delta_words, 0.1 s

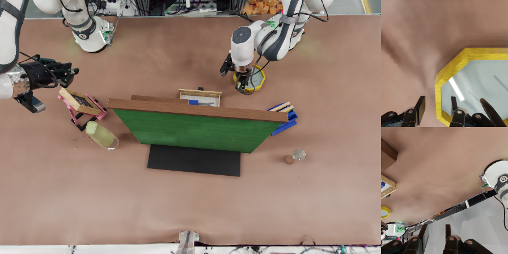R -413 647 444, 35 68 64, -81 -13 57, 26. L 256 1005 570, 22 97 -6, 47 -5 88, 38. Camera 1042, -1 94 34, 100 2 0

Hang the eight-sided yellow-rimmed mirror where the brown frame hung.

R right 0 L left 1 down 4 ccw 1 open 1
